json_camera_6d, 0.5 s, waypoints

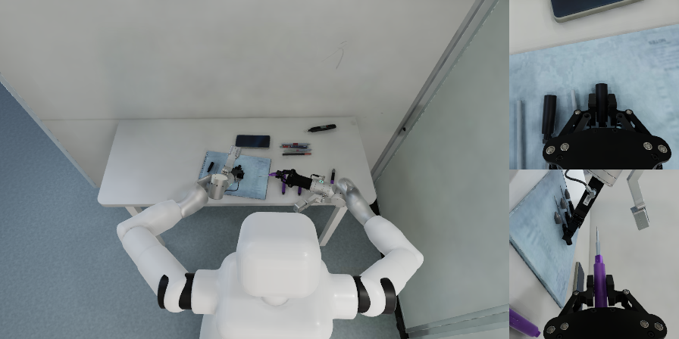R 101 21 1261, -92 -30 27, -2 -65 -76, 14. L -75 1 1371, 25 -26 93, 94 28 -17, 14. Camera 1179, 1 -54 -84
{"right": {"position": [0.101, 0.021, 1.261], "rotation": [-0.402, 0.701, -0.589, -0.017, -0.648, -0.761], "gripper": 0.014}, "left": {"position": [-0.075, 0.001, 1.371], "rotation": [0.222, -0.923, -0.313, 0.943, 0.285, -0.172], "gripper": 0.014}}

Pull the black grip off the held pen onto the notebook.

{"right": {"position": [0.101, 0.021, 1.261], "rotation": [-0.404, 0.701, -0.588, -0.018, -0.649, -0.761], "gripper": 0.000}, "left": {"position": [-0.072, -0.006, 1.353], "rotation": [0.261, -0.908, -0.327, 0.918, 0.339, -0.208], "gripper": 0.029}}
